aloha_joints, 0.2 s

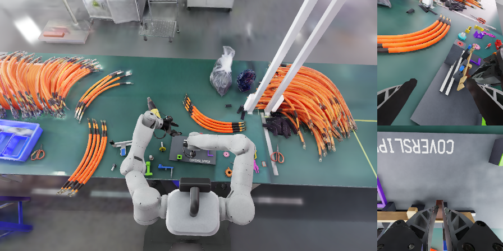R joints 7 -79 -40 -87 -12 -4 49, 452 -11 57, 26 -1 -97, 6 100 0, 10. L joints 40 -61 -53 -55 -10 32 -76, 549 100 150, 11 -74 -66, -90 -36 25, 82. Camera -104 26 1395, 48 0 -88, 3 -100 1
[0.699, -1.069, -0.928, -0.957, -0.181, 0.554, -1.319, 1.00, 0.119, -1.383, -0.700, -1.514, -0.208, -0.076, 0.861, 0.12]

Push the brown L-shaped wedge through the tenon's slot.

[0.699, -1.069, -0.928, -0.957, -0.181, 0.554, -1.319, 1.00, 0.123, -1.372, -0.704, -1.523, -0.212, -0.077, 0.857, 0.00]
